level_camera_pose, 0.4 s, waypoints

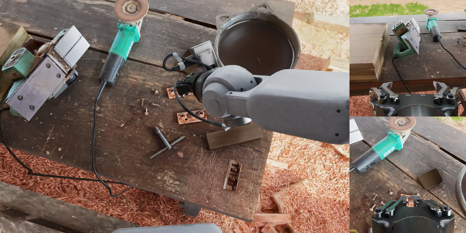R 20 739 425, -27 80 54, 89 0 45, 12. L -484 716 161, 27 59 76, 94 1 -34, 88. Camera 861, 0 92 40, 100 0 0
R505685356473580554589500545012 L379679290527559576594501466088

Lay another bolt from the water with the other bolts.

R492710348473587541584500555000
